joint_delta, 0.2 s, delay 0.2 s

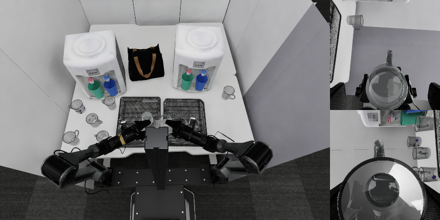R joints 40 76 -12 -27 -60 104, 195 -37 256, 46 89 -2, -5 0 -100, 70. L joints -30 70 -10 39 -60 -112, 190 60 257, 44 -90 -3, 5 -1 100, 92. Camera -162 -4 1091, 47 -2 -88, -3 -100 1

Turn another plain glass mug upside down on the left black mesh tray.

R500499500500500497458 L349558458326529600488
